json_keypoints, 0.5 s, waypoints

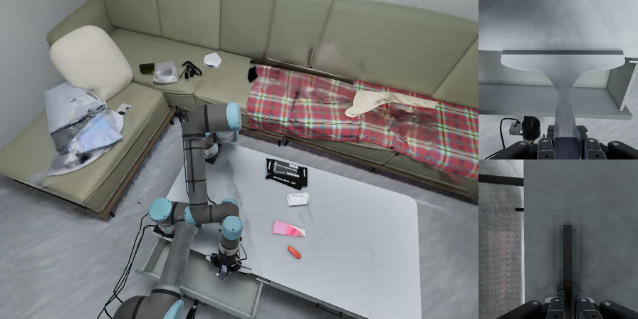R 276 -573 57, 0 100 -3, 1 3 100, 11. L 381 -397 349, 2 -47 -88, 100 5 0, 28. Camera 463 -425 1453, -16 46 -87, 94 33 0
{"right": {"points": [275.2, -693.4, 60.0, 275.7, -573.9, 41.4, 275.8, -573.1, 72.6]}, "left": {"points": [379.1, -340.3, 454.7, 405.6, -395.5, 348.6, 357.3, -397.7, 348.8]}}

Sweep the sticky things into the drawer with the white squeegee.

{"right": {"points": [275.2, -693.3, 60.0, 275.7, -573.6, 47.0, 275.8, -573.1, 67.0]}, "left": {"points": [380.2, -355.9, 481.7, 392.8, -411.9, 375.9, 372.8, -412.8, 375.9]}}
